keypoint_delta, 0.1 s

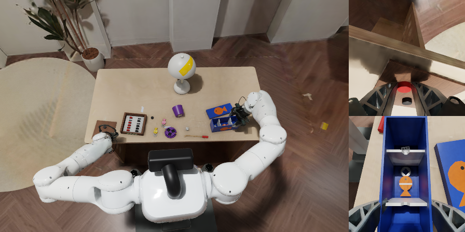R 352 1187 597, -37 93 -5, -15 -1 99, 60. L -425 1235 527, -21 82 54, -93 1 -38, 18. Camera 1251, 0 88 47, 100 0 0

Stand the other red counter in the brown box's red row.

R499497495495501515504501493 L500490500513501504488501494
